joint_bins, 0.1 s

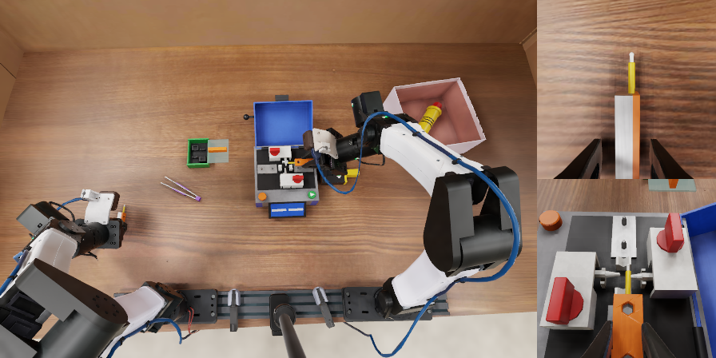R joints 9 108 67 -40 -49 -79, 332 -72 89, -1 77 -64, 100 2 1, 18. L joints 51 85 35 -28 16 54, 188 412 16, 33 -3 -94, -6 -100 1, 30. Camera 63 31 787, 31 -1 -95, -1 -100 0

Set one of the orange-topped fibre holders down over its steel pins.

128 128 128 128 128 128 31 128 128 128 128 128 128 82
